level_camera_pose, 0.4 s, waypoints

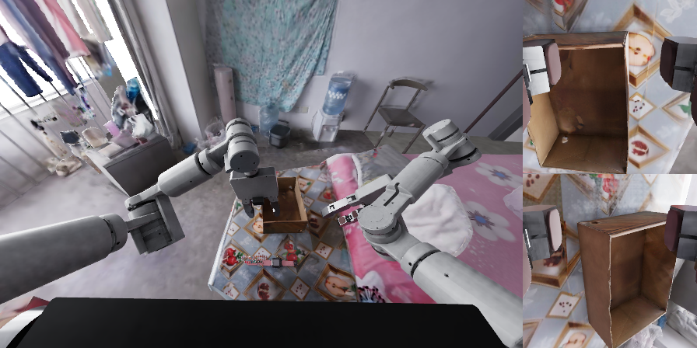R 317 662 396, -60 80 3, -80 -60 3, 101. L 15 662 424, 17 98 9, -99 16 5, 101. Base. Camera 894, 0 70 71, 100 0 0
R579666349440580503420440503101 L504666356517598509401516505101 B500500500

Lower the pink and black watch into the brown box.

L515677346534594500409532473101
